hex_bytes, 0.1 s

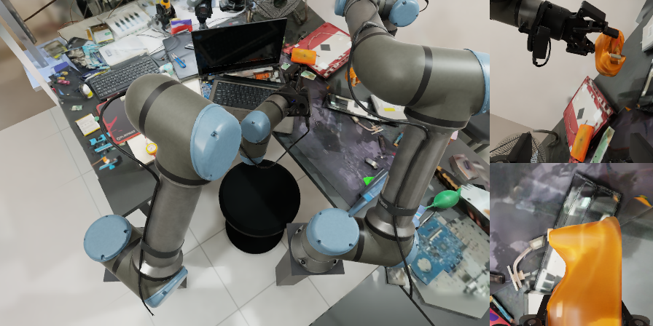R 473 834 801, 1 96 -27, -7 27 96, 56. L 210 747 683, 59 26 76, 26 84 -48, 87. Camera 972, 1 89 46, 100 -1 0

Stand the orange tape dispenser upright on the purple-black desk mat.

85A6FF7C18B67B78E28B38CA88C8DE800800800000
